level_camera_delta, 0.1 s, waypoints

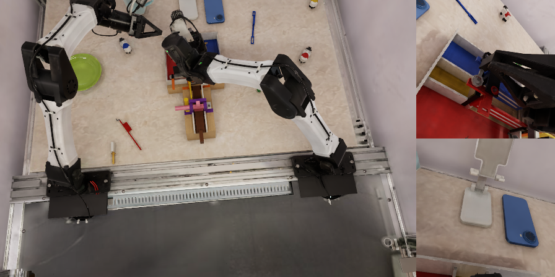R -67 790 597, -4 34 94, 95 -29 14, 13. L -171 778 591, 91 42 -1, 32 -69 -65, 31. Camera 912, 0 96 28, 100 0 0

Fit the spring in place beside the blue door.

R506500502501502502488 L500501500500500500501
